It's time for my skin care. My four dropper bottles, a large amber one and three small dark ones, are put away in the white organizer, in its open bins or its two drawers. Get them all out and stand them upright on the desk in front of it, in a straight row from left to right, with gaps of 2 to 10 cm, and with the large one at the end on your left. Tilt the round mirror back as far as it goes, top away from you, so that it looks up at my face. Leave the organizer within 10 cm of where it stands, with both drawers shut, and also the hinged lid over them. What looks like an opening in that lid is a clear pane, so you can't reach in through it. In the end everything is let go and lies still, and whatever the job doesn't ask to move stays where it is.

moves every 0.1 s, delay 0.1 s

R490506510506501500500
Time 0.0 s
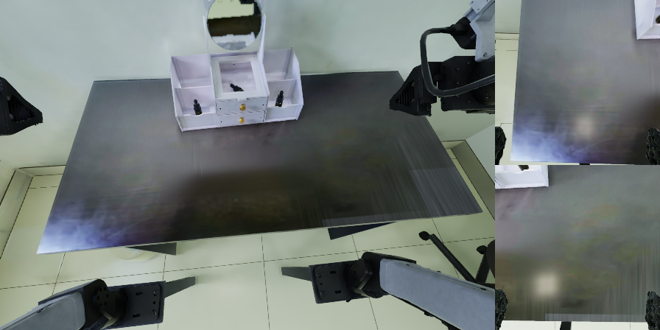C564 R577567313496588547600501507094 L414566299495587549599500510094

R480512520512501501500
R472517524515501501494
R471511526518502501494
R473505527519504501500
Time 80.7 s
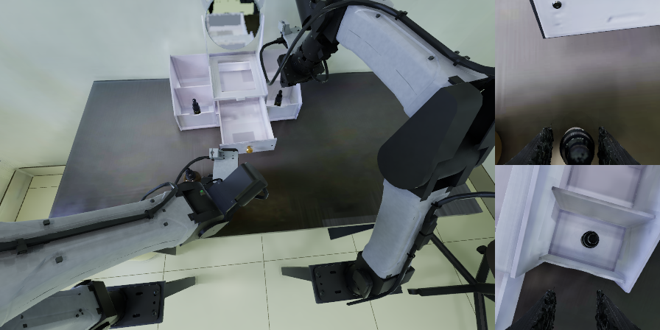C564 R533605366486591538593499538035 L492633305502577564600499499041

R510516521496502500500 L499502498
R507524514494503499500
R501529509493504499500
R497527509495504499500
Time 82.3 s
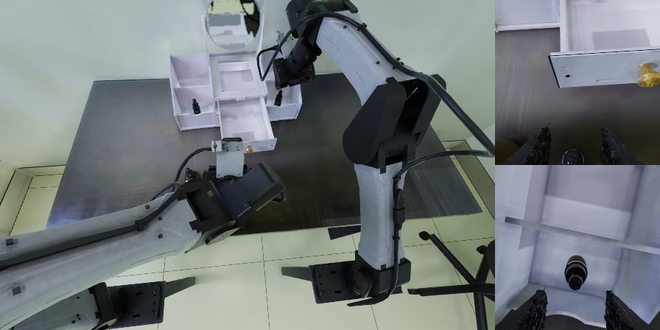C564 R534617376489594532595500532041 L493618308491563577600504509033

L506487547515495496488
L501489552511497497488
L499486547508498498488
L500484547506500498490
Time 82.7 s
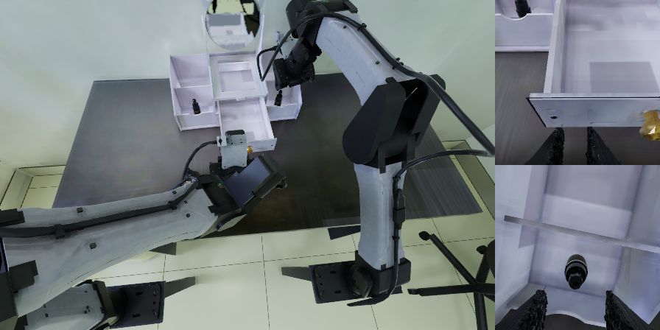C564 R534618376489594532595500532041 L493620319487554583599502514015

L502483548504502498493
L500484549503502498495
L497484552503501498500
L497485552503502498500
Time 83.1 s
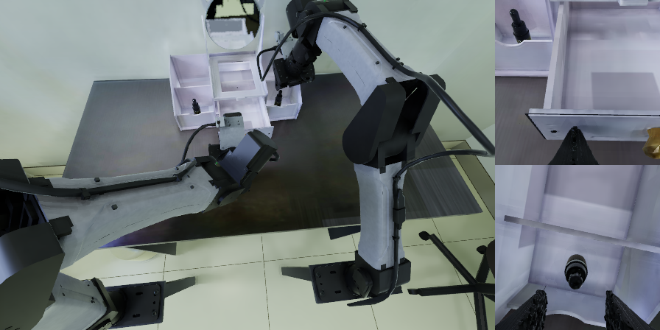C564 R534618376489594532595500532041 L491619332485552584599503516000

L499486545503502498500
L499486543503502497500
L500487540502502497500
L501487536502502497500
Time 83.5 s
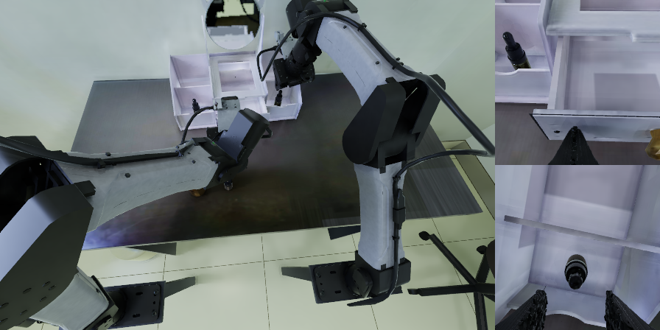C564 R534618376489594532595500532041 L490619342484552584599503517000

L501489533503502497500
L501490529503503497500
L501491527503503497500
L502491524502503497500
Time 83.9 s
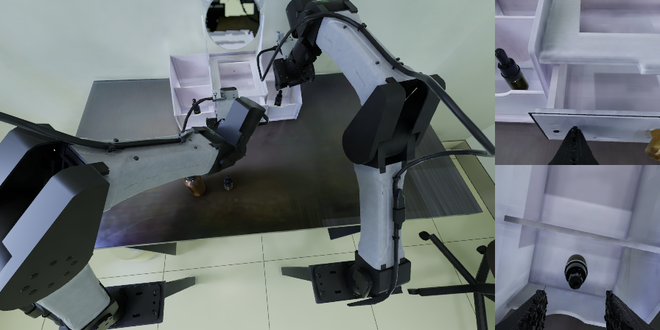C564 R534618376489594532595500532041 L489619348484552584598503517000

L502491523502502497500
L502491522503502497500
L502491522502502498500
L502491521502503498500
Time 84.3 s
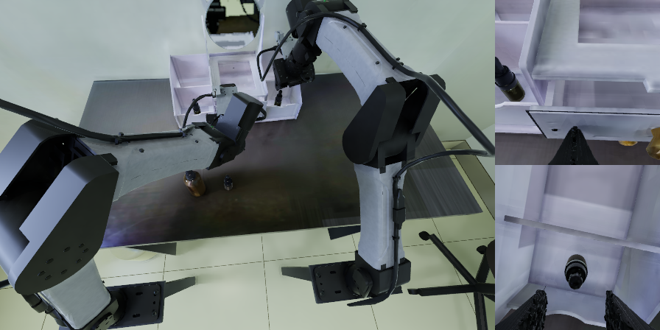C564 R534618376489594532595500532041 L488620352484552584598503517000

L501491522502502497500
L501491519502502497500
L501491516502502497500
L502490514502503498500
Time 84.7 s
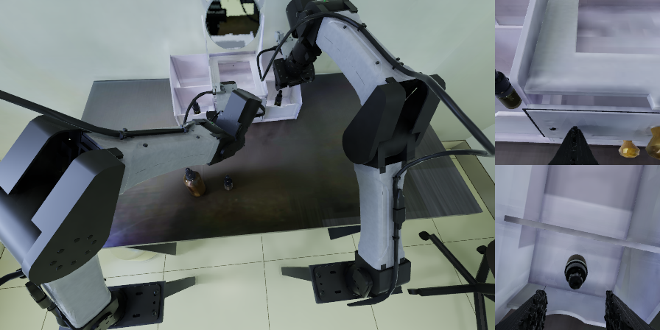C564 R534618376489594532595500532041 L488621354484552584598503517000

L502490513503503498500
L502490513503502498500
L502490513503502497500
L501490512503502497500
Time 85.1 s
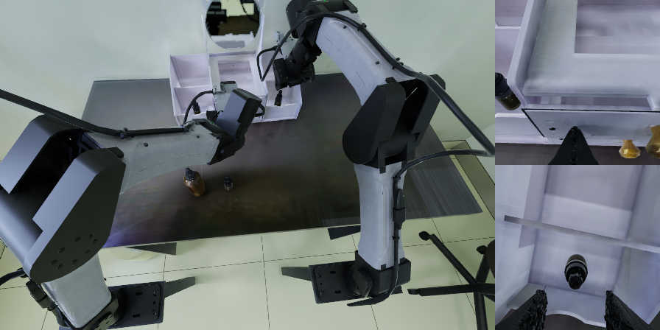C564 R534618376489594532595500532041 L488621354484552584599503517000

L502490512503502497500
L501490512503502497500
L501490512502502497500
L501490512502502497500
L501490512503502497500
L502490512503502497500
L502490512503502497500
L501490512503502497500
L501490512502502497500
L501490512503502497500
L501490512503502497500
L501490512503502497500
L501490512502502497500
L501490512502502497500
L501490511502501497500
L502490510503501498500
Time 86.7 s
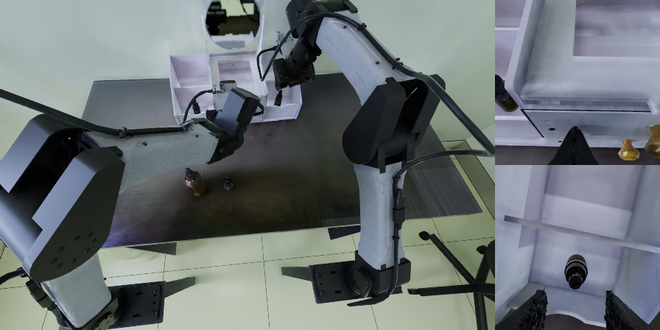C564 R534618376489594532595500532041 L488621355485552584599503516000

L502490510503501498500
L501490510503501498500
L501490510503501498500
L501491510502501498500
L502491509502501498500
L502491509502501498500
L501491509502501498500
L501491509502501498500
L501491509502500498500
L502491509502501498500
L501491509502501498500
L501491509502501498500
L501491509502501498500
L501491509502500498500
L501491509502500498500
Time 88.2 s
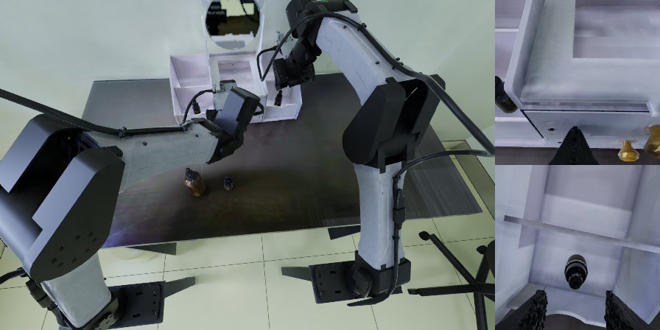C564 R534618376489594532595500532041 L488620355486552584599503515000

L501491508
L501493507
L501494506
L501495506
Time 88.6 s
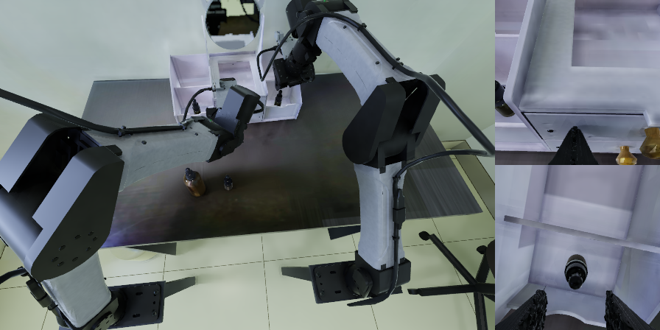C564 R534618376489594532595500532041 L488620356486552584599502516000

L501495505
L501495507
L500495509
L500494509
L500494508
L500495508
L500495507
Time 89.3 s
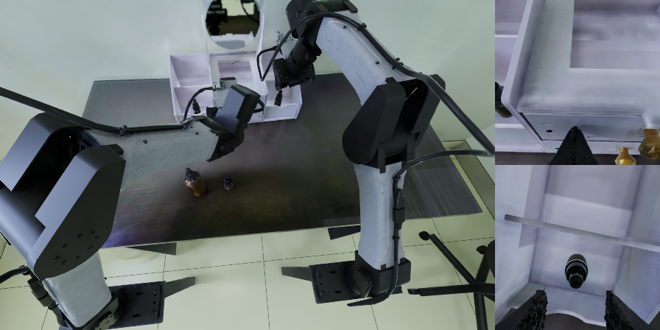C564 R534618376489594532595500532041 L489620357486552584599502516000

L500494507
L500495507
L499495507
L500494507
L500495507
L499495507
L499495507
L500495507
L500495507
L500495507
L500495507
L499494507
L499495506
L499496504
L499496503
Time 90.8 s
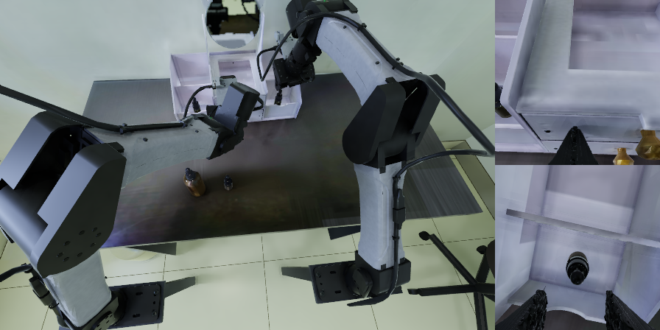C564 R534618376489594532595500532041 L489619358486552585599501515000

L500496502
L500496502
L500496502
L500496502
L499496502
L500497502
L499497501
L499498501
